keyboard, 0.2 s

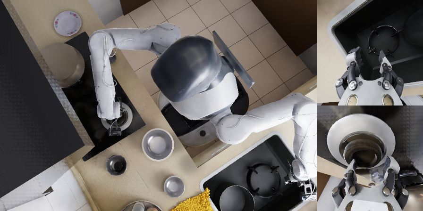R -265 1351 212, -11 99 4, -99 -11 -6, 80. L 717 1328 -154, 18 91 -37, -98 13 -15, 49. Camera 1574, 0 98 20, 100 0 0

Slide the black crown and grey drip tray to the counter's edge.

R> d14 f1 w6 i1
